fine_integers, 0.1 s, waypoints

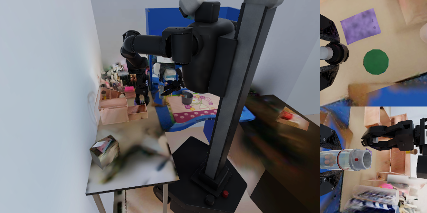R 387 -91 47, 46 81 -35, 87 -49 0, 38. L 410 98 15, 0 0 -100, -86 -51 0, 42. Camera -418 845 795, 54 -61 -58, -75 -66 0
38701,-9109,4733,-18950,-11034,-13211,3788,41039,9804,1474,-27256,15566,31,4186

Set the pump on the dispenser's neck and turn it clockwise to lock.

37686,-8777,7696,-19647,-11994,-13631,0,40345,9138,5334,-27188,15773,22,0
